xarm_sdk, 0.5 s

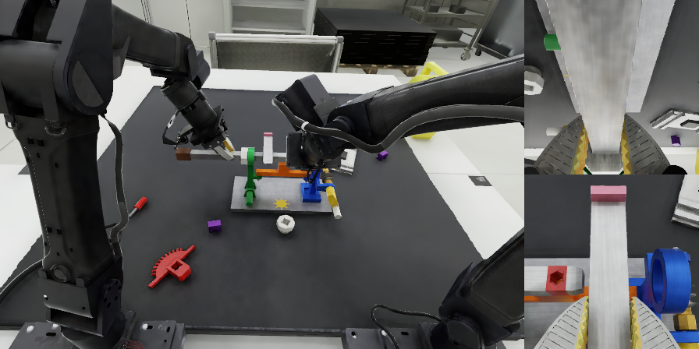R 334 -61 158, 71 0 -70, 1 -100 0, 20. L 361 110 138, 0 -54 -84, 100 1 0, 16. Camera -155 38 522, 76 -1 -65, 2 -100 4
right.set_servo_cartesian([334.0, -60.5, 157.5, 179.6, -45.2, 0.9])
right.set_gripper_position(188)
left.set_servo_cartesian([361.0, 110.3, 137.8, 180.0, 32.4, 90.5])
left.set_gripper_position(153)

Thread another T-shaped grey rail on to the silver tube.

right.set_servo_cartesian([333.9, -49.6, 158.9, 180.2, -45.1, 0.4])
right.set_gripper_position(0)
left.set_servo_cartesian([361.0, 110.5, 137.9, 180.0, 32.3, 90.5])
left.set_gripper_position(0)
